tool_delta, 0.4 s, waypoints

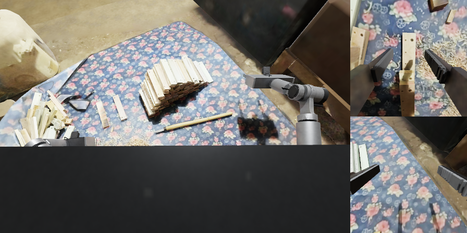R 395 675 511, 1 68 73, 100 -1 0, 92. L -411 769 189, -4 97 26, 99 0 13, 48. Base. Camera 842, 0 92 40, 100 0 0

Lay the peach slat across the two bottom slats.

R500500500500500500500 L480500548501499499501 B500500500
